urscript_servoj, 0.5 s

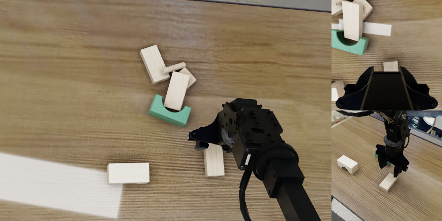R joints -4 7 37 1 43 1, 263 -15 48, 4 0 -100, -9 -100 0, 43. Camera 150 199 725, 23 -20 -95, -4 -98 19
servoj([-0.0619, 0.1221, 0.6468, 0.0168, 0.7559, 0.0160])
rq_move(58)

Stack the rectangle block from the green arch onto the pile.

servoj([0.0770, 0.2088, 0.4588, -0.0506, 0.7376, 0.3183])
rq_move(55)
